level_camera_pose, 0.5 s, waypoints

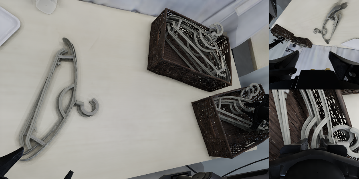R 867 571 196, 7 91 41, 26 -42 87, 29. L 25 438 -27, 51 57 65, -86 28 42, 99. Camera 684, 43 85 31, 89 -45 0
R717643299507591541526458587029 L506610243551557565414528542099

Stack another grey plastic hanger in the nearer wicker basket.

R713614305513589544504455589030 L506609243550557565413527542100
